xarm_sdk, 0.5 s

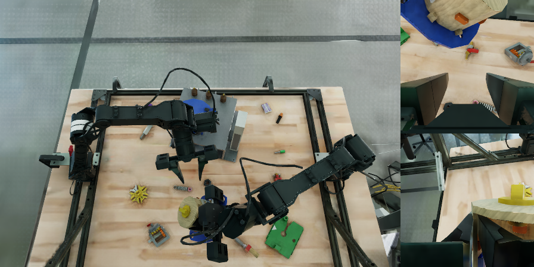R -218 44 242, -11 82 -56, 99 3 -15, 4. L -68 54 192, -70 -16 -69, -17 98 -6, 48. Camera -310 19 1023, 43 1 -90, 0 -100 -1
right.set_servo_cartesian([-218.5, 44.4, 242.4, -164.7, -54.4, 78.9])
right.set_gripper_position(43)
left.set_servo_cartesian([-68.4, 54.3, 192.2, -174.8, -45.9, -174.0])
left.set_gripper_position(509)

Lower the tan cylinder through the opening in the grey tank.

right.set_servo_cartesian([-241.1, 61.3, 227.7, -211.0, -43.2, 143.2])
right.set_gripper_position(0)
left.set_servo_cartesian([-67.9, 54.2, 192.4, -174.8, -45.9, -174.0])
left.set_gripper_position(514)
